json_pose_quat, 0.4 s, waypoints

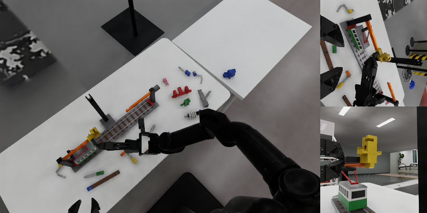R 566 81 146, 67 74 8, 4 7 -100, 0. L 394 227 270, 67 -49 -56, -59 -81 1, 38. Camera 242 6 1053, 28 -27 -92, -69 -72 0
{"right": {"position": [0.566, 0.081, 0.146], "rotation": [0.689, -0.630, 0.247, -0.259], "gripper": 0.000}, "left": {"position": [0.394, 0.227, 0.270], "rotation": [0.146, 0.841, -0.272, 0.444], "gripper": 0.038}}

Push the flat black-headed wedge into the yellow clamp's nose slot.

{"right": {"position": [0.572, 0.081, 0.147], "rotation": [0.687, -0.633, 0.247, -0.258]}, "left": {"position": [0.394, 0.228, 0.270]}}
